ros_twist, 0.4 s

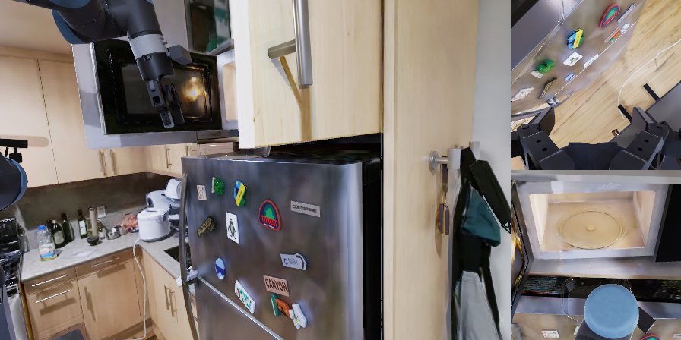R 417 -38 42, 23 -4 -97, -70 -71 -14, 85. Camera 102 -634 -3, 69 71 -13, 71 -70 -6

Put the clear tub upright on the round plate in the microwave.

twist: {linear: {x: 0.120, y: -0.069, z: -0.039}, angular: {x: -0.10, y: -0.53, z: -0.06}}
gripper: {position: 0.085}
